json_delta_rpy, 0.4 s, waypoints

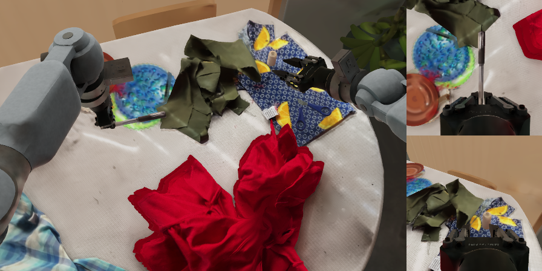R 637 -377 72, 72 36 -59, 45 -89 1, 37. L 617 51 100, 0 -7 -100, -99 11 -1, 11. Camera 85 26 1236, 36 -13 -93, -34 -94 0

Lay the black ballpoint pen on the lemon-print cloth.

{"right": {"position": {"x": -17.9, "y": 59.9, "z": 59.2}, "rotation": {"roll": -3.2, "pitch": 3.3, "yaw": 16.8}}, "left": {"position": {"x": -5.0, "y": -31.8, "z": 3.6}, "rotation": {"roll": -1.7, "pitch": 0.3, "yaw": -0.4}, "grip": 0.00}}
